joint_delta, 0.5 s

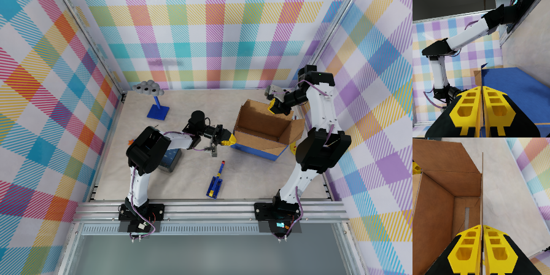R joints -9 110 115 -83 -34 -79, 405 -284 232, 26 52 -81, 94 -33 9, 3. L joints -38 121 68 54 76 95, 264 -111 183, -41 -91 0, 8 -4 -100, 3. Camera -109 0 850, 51 1 -86, 0 -100 -2

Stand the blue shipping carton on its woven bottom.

R501501485496504490497 L500501503505501510519
